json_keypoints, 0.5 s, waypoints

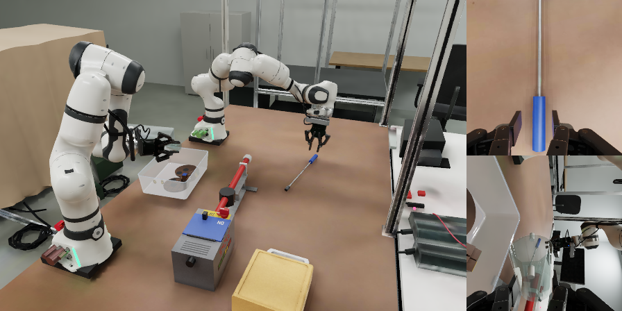R 36 19 203, 64 74 -21, 10 19 98, 44. L 610 478 77, -7 -30 -95, -98 21 0, 42. Camera 767 -1175 890, -31 83 -47, 94 35 0
{"right": {"points": [-41.1, -70.0, 227.9, 32.7, 12.4, 171.4, 39.0, 24.8, 234.0]}, "left": {"points": [617.4, 513.9, 191.4, 579.0, 484.4, 77.2, 640.0, 471.3, 77.1]}}

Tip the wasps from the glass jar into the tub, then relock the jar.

{"right": {"points": [-39.5, -71.8, 227.2, 28.7, 22.4, 195.3, 46.1, 11.2, 208.8]}, "left": {"points": [617.5, 514.0, 191.4, 579.4, 484.3, 77.3, 639.7, 471.4, 77.2]}}
